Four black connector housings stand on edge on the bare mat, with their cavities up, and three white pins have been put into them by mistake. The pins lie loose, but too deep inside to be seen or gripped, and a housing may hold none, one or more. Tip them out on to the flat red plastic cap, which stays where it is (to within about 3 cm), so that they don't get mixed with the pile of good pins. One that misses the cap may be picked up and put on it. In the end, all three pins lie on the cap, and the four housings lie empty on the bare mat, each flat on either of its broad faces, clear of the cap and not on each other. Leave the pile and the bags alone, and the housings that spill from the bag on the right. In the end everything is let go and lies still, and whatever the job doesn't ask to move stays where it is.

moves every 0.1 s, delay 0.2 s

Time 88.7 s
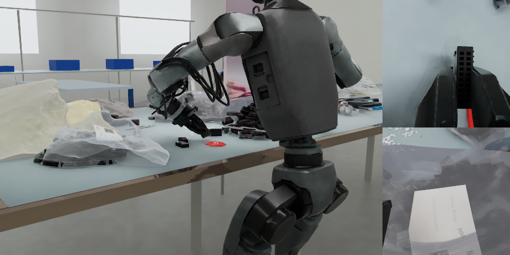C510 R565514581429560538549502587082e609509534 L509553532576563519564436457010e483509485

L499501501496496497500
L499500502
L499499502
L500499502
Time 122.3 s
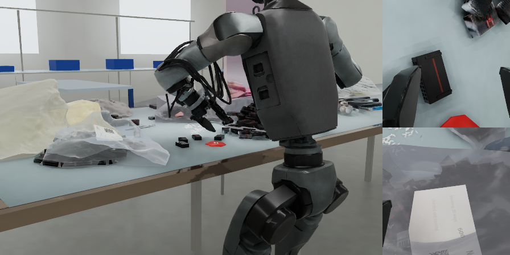C510 R565514581429560538549502587082e609509534 L521549536571569515565445448052e485508490

L498506500506520512500
L496506500506520513500
L496506500506519513500
L496505501507520513500
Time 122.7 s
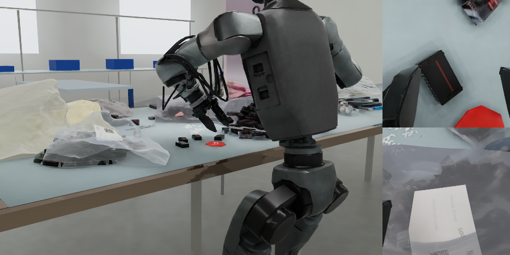C510 R565514581429560538549502587082e609509534 L521551536562578503555459428052e485504494

L496505501507520513500
L497504501507520513500
L497504501506520513500
L496504501506520513500
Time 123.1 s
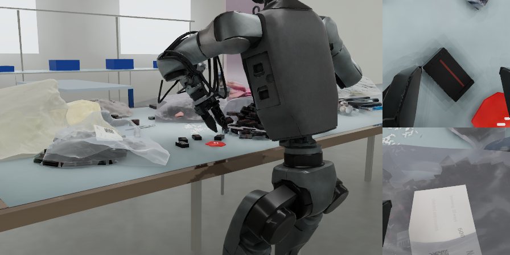C510 R565514581429560538549502587082e609509534 L520552536551586496542471414052e486501497

L496504501507520513500
L496504501507520513500
L496503502507520512500
L496503502507520512500
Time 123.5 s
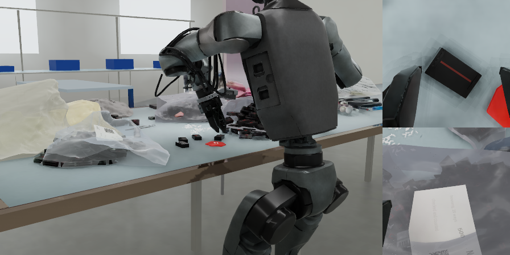C510 R565514581429560538549502587082e609509534 L520554536537593492523482404052e487499500

L495504502507520513500
L496504503507520513500
L496503503505514509500
L496504503505512508500e503502502
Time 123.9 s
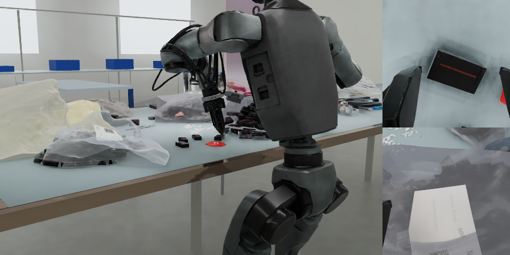C510 R565514581429560538549502587082e609509534 L519555536523597492501491400052e488497502

L496504503505512508500e503503502
L497504503505512509500
L496504503506515510500
L496504504507517511500
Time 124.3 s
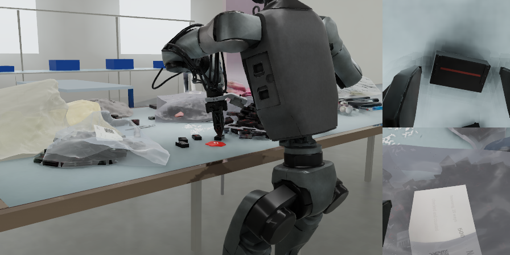C510 R565514581429560538549502587082e609509534 L519556536513599493486495401052e489497503

L496503504506513509500
L498502504504507505500
L497501504502502503500
L497500505
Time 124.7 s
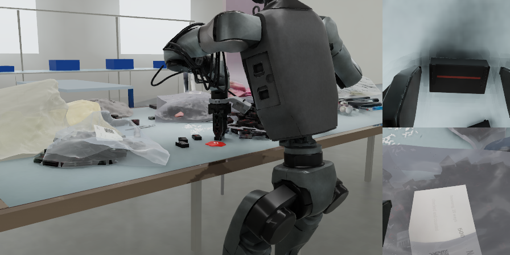C510 R565514581429560538549502587082e609509534 L519558535503600496471497404052e490496504

L497500505
L496499505
L497499505
L497499505
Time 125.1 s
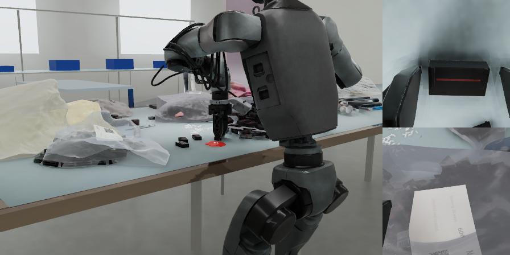C510 R565514581429560538549502587082e609509534 L519558535502600496469497405052e490496504

L497499505
L497499505
L497499504
L497499504
L496499504
L496499504
L497499505
L497499504
L496499504502500501492
L496499504502500501492
L497499504502500501484
L498499505502500501484
L498499504502500501484
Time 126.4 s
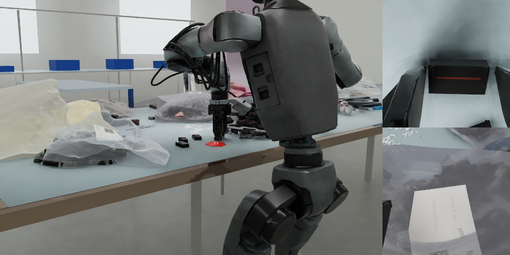C510 R565514581429560538549502587082e609509534 L518558535502600497469497405043e490496504

L497499504502500501484
L498499504502500501492
L497499505502500501492
L498496502502498501492
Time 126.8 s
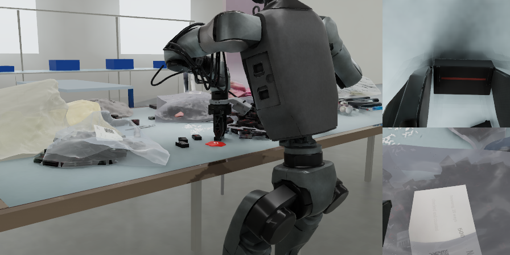C510 R565514581429560538549502587082e609509534 L519558535502600497469498405037e490496504

L498493499502495501490
L499491493501490501490
L500491490501486500490
L500493488501484499490
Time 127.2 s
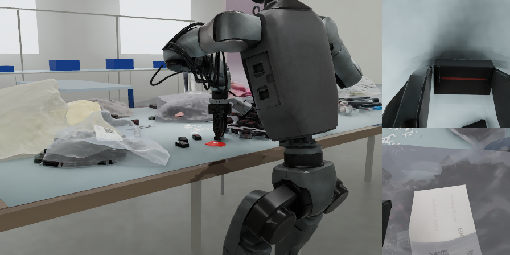C510 R565514581429560538549502587082e609509534 L518557534502600497472498404037e490496504

L500496493501489499490
L500496494501490497490
L500497493501490496490
L501497491501489494490
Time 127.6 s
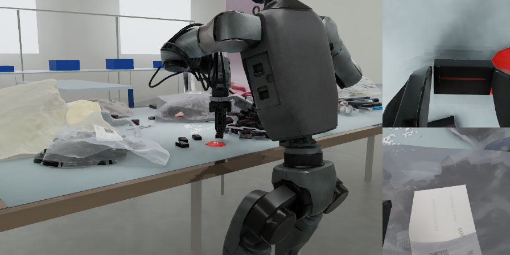C510 R565514581429560538549502587082e609509534 L519555530503600497486498401037e488497502

L501496493502490494490
L500496497502493496490
L500497497502494496490
L501498497502494495490
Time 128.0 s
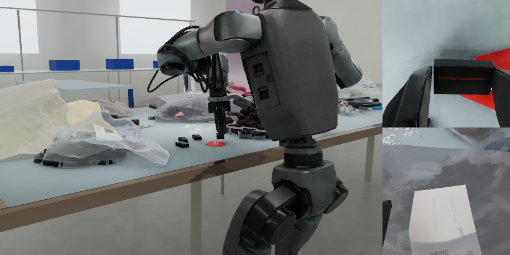C510 R565514581429560538549502587082e609509534 L519555526509600497497497400037e486498499

L500498495501493494490
L501497497502493495490
L500497498502493495490
L500498499502494496490
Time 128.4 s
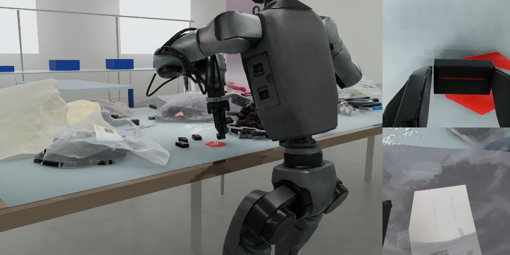C510 R565514581429560538549502587082e609509534 L519554524515599498504497400037e484500495

L499498499502494496490
L500498499502494496490
L499498498502492496490
L499498498502492496490
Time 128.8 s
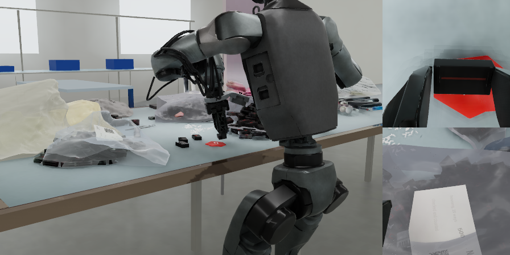C510 R565514581429560538549502587082e609509534 L520554522521598500512498401037e482502491

L499498498502492496490
L499498500502493497490
L499498501504491492490
L498497502505488486490
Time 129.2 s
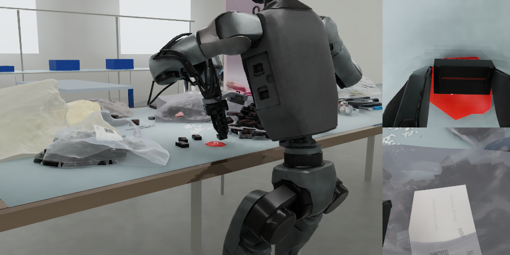C510 R565514581429560538549502587082e609509534 L520554520526597503520497402037e481504487

L498496503507490481490
L500494507509494480490
L499494508510495480490
L499494508510496480490
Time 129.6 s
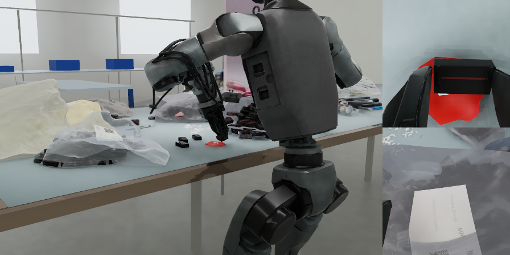C510 R565514581429560538549502587082e609509534 L520554518538592508530496405037e480506479

L498494507511495480490
L498494507511495480490e507510475
L498494506511495480490e509512478
L498494506511496480490
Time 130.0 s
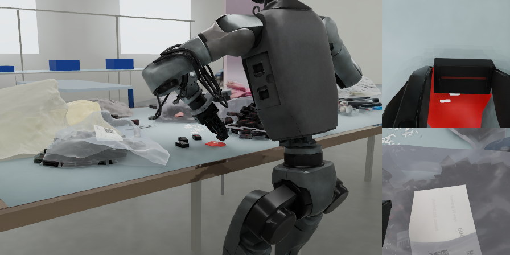C510 R565514581429560538549502587082e609509534 L520553519559579519535496406037e480508468

L498495505511496481490
L499496504510496480490
L499497502508497486490
L498498501505498491490
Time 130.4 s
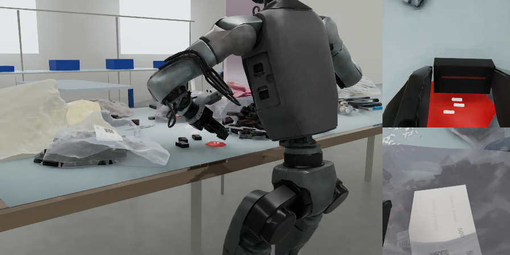C510 R565514581429560538549502587082e609509534 L521552521576557532540497409037e484513461

L498500499502499497490
hold
L499501498
L499501498
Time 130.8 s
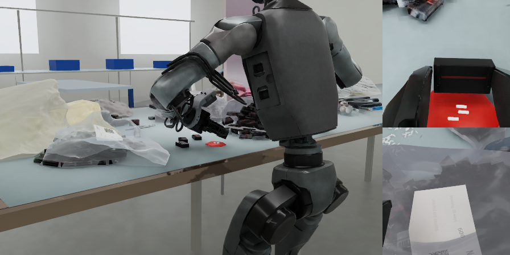C510 R565514581429560538549502587082e609509534 L521551521580547537542499409037e486515460

L499501498
L499502498
L499502498
L500501498
L500501499
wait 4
L499502500497501507490
L499502501494502515490
L499503504493504521490
L500505505491503522490
L499506508491503522490
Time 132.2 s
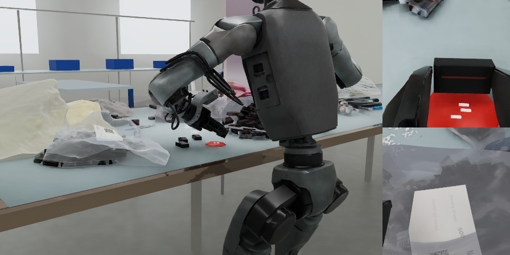C510 R565514581429560538549502587082e609509534 L520551522576555534541499409037e484513462

L499507510491503522490
L498508511491503522490
L496509510491502521490
L495508506493501516490
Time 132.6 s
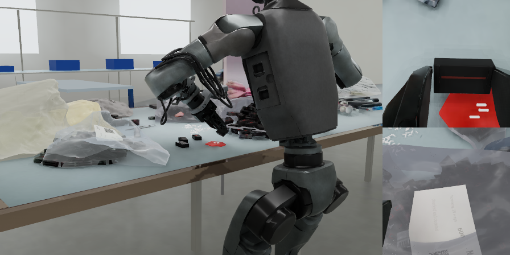C510 R565514581429560538549502587082e609509534 L521551526561575525536501407037e482510470

L495507506494500514490
L495506508495501514490
L496504510495502515490
L493505506496500512490
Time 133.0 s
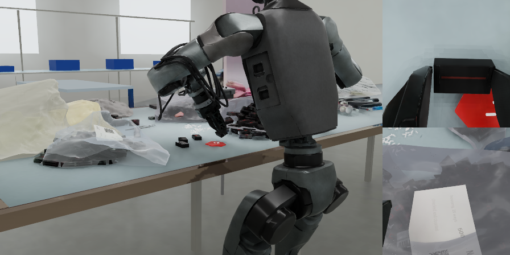C510 R565514581429560538549502587082e609509534 L520553529549586518535500406037e482509479

L494505506497500511490
L494504507497500511490
L494503510497501512490
L494504508497500511490
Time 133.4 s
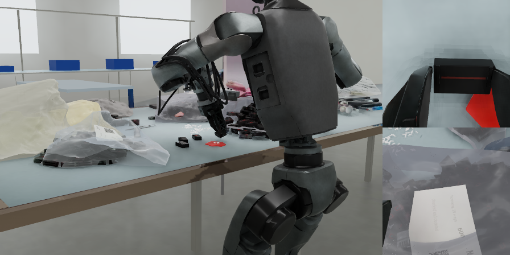C510 R565514581429560538549502587082e609509534 L520554531536593511532499405037e484507488

L494503507498500509490
L495502507498500509490
L494502507499501510490
L494502508499501510490
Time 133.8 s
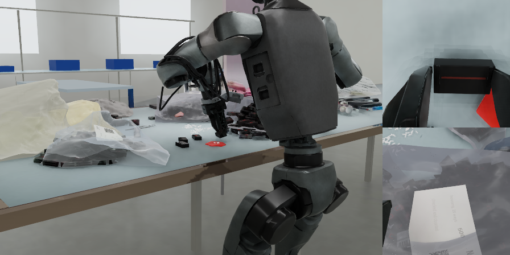C510 R565514581429560538549502587082e609509534 L520555533527596507530498405037e486505494

L494502507498501510490
L494502508498500510490
L494501507499500508490
L494502507500500508490
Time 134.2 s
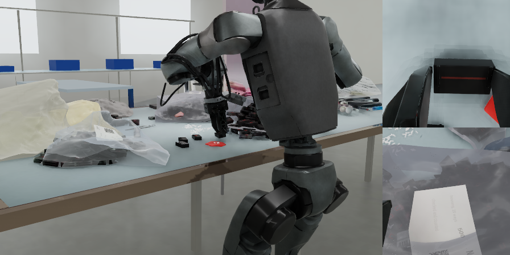C510 R565514581429560538549502587082e609509534 L520555534518598503528498404037e489504499

L495502507500500507490
L495503508500500508490
L495502508500501508490
L494502508500501508490
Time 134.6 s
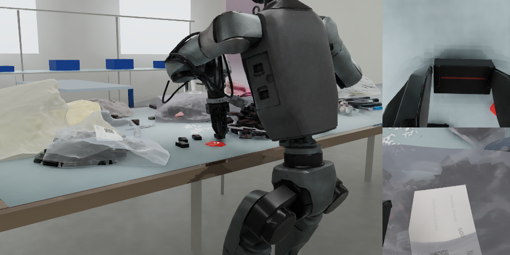C510 R565514581429560538549502587082e609509534 L519557535511599500528497404037e491503502

L495501506501500506490
L495500505501500504490
L495499505502500503490
L496498505502500502490
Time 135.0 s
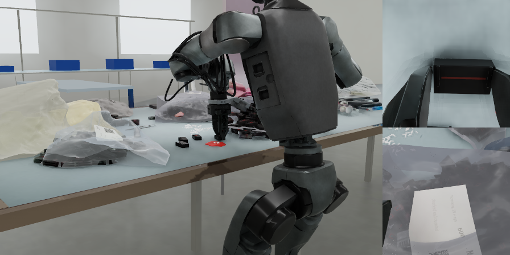C510 R565514581429560538549502587082e609509534 L519558536506600498527497404037e494502504

L495498505502500502490
L495498505502500502490
L495498505502499502490
L495499505502499502490
L495499505502499503490
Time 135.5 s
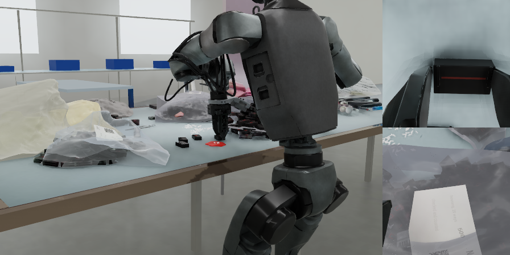C510 R565514581429560538549502587082e609509534 L519558536506600498527496404037e494502504

L496498505502500502490
L496498505502500502490
L496498505502500502490
L495498505502499502490
L495499505502499502490
L495498505502499502490
L495493505502501502516
L494487505502502501516
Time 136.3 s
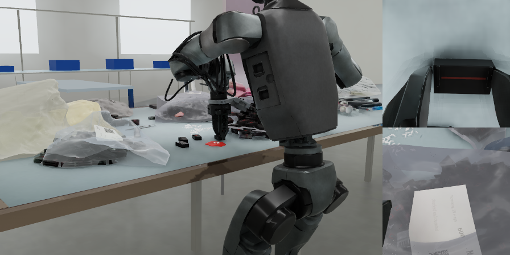C510 R565514581429560538549502587082e609509534 L519558536506600498527496404037e494502504

L495482505503504501512
L497480504502504499500
L498480503502505499500
L498480503502504499500
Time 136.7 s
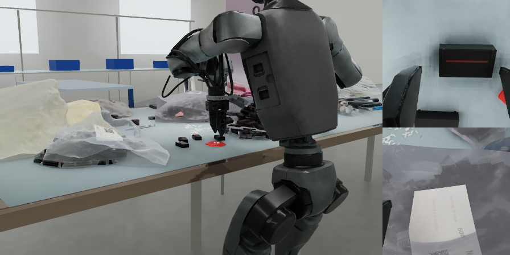C510 R565514581429560538549502587082e609509534 L517554536505600499525498403052e492500504

L498480503502505499500
L498481504502504499500
L498481504502505499500
L498480504502505498500
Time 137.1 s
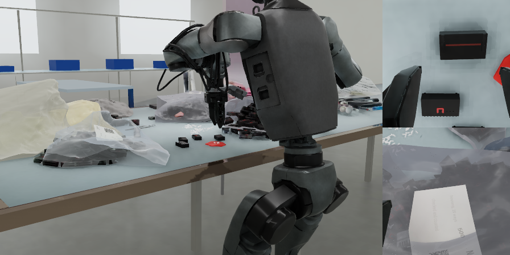C510 R565514581429560538549502587082e609509534 L517549536507600499520498402052e490496504

L497480504502506498500
L497480504502506498500
L498480504502506499500
L498479504502506499500e495480498
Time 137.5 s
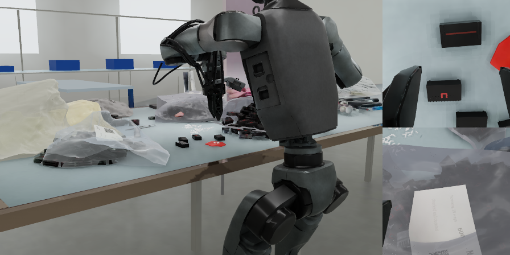C510 R565514581429560538549502587082e609509534 L516543536509600499514497401052e488492503

L498479504502506498500e495479497
L497481502502505498500
L498488502501503499500
L499492503
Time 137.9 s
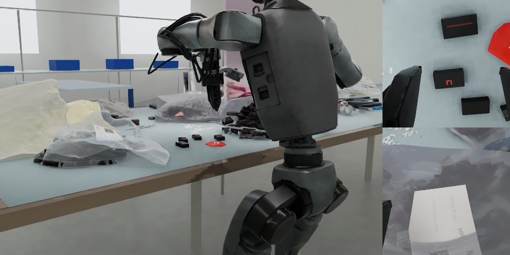C510 R565514581429560538549502587082e609509534 L515537537511599499508498400052e486487502

L500494504
L499495505
L499495505
L499496505
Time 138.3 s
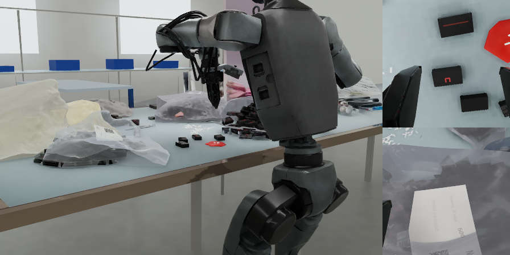C510 R565514581429560538549502587082e609509534 L515535536512599498505497400052e485485501

L499496505
L499496505
L499496505
L499496505
L498496505
L498496505
L499497504
L499497504
L499497504
L499497504
L499497504
L499497503
L499498502
hold
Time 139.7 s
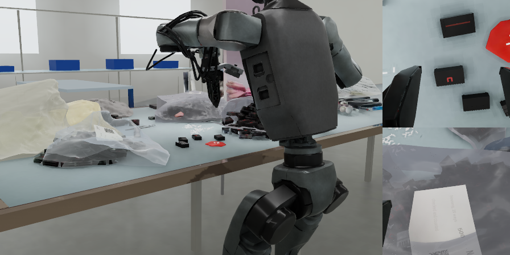C510 R565514581429560538549502587082e609509534 L515534537512599498505498400052e485485501

hold
hold
hold
hold
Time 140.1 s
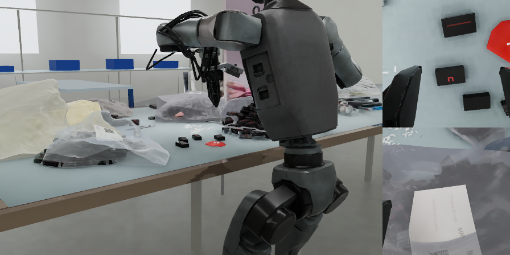C510 R565514581429560538549502587082e609509534 L515534537512599499505498400052e485484501

hold
hold
hold
hold
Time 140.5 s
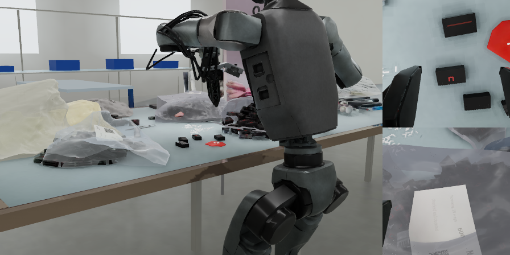C510 R565514581429560538549502587082e609509534 L515534537512599499505498400052e485484501

hold
hold
hold
hold
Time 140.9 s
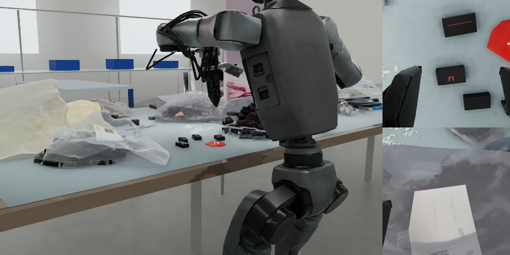C510 R565514581429560538549502587082e609509534 L515534537512599499505498400052e485484501

done
